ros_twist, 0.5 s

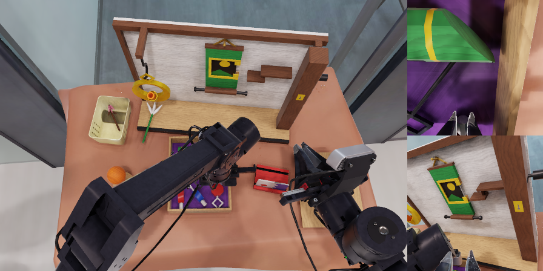R 313 -178 249, 93 31 -18, 24 -91 -34, 14. L 323 -34 18, 0 1 -100, 0 -100 -1, 9. Camera 126 -3 813, 37 0 -93, -3 -100 -1

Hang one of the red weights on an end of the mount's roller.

right_twist: {linear: {x: 0.000, y: 0.000, z: 0.000}, angular: {x: 0.00, y: 0.00, z: 0.00}}
right_gripper: {position: 0.015}
left_twist: {linear: {x: -0.001, y: 0.002, z: 0.058}, angular: {x: 0.00, y: 0.00, z: 0.00}}
left_gripper: {position: 0.000}
